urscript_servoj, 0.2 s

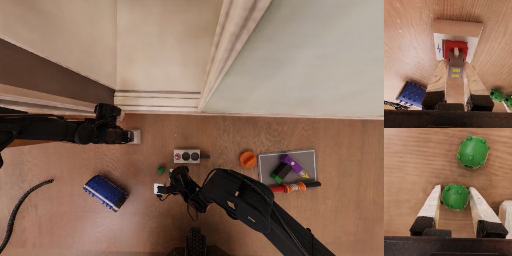R joints 50 155 -86 -47 -15 -67, 100 115 25, 2 51 -86, 100 -4 0, 39. L joints -4 109 -72 -1 11 -8, 300 313 76, -15 13 -98, -2 -99 -13, 20. Camera 357 7 605, -3 0 -100, -1 -100 0
servoj([0.8715, 2.7137, -1.5080, -0.8193, -0.2564, -1.1734]) # right
rq_move(156) # right
servoj([-0.0731, 1.8973, -1.2569, -0.0120, 0.1855, -0.1324]) # left
rq_move(205) # left

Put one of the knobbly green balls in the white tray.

servoj([0.8795, 2.6699, -1.4444, -0.8404, -0.2698, -1.1693]) # right
rq_move(255) # right
servoj([-0.0448, 1.8749, -1.1487, -0.1581, 0.1168, -0.1065]) # left
rq_move(255) # left
